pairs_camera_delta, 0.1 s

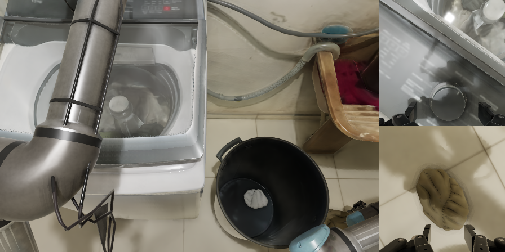R 778 447 1301, 0 42 91, -49 79 -36, 52. L -246 -383 759, 1 9 100, -83 55 -4, 88. Camera 1575, 0 -41 -91

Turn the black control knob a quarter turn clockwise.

R: position x=+0 y=+0 z=-1 rotation rx=+0.1 ry=-0.1 rz=+0.1 | L: position x=-1 y=+2 z=+13 rotation rx=-0.4 ry=+0.0 rz=+0.0 grip=-13
